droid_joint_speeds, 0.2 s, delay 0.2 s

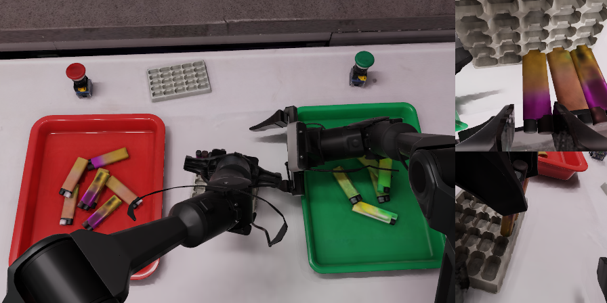R joints 3 129 -66 -97 -62 22, 386 -80 33, 12 88 -46, 97 0 24, 100. L joints -54 117 -76 51 37 103, 360 -30 74, 63 -5 -77, 23 97 12, 30. Camera -2 0 871, 43 -2 -90, -6 -100 0

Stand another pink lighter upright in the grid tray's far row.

[0.00, 0.00, 0.00, 0.00, 0.00, 0.00, 0.00, -0.12, -0.25, 0.07, -0.14, 0.20, 0.10, 0.71]
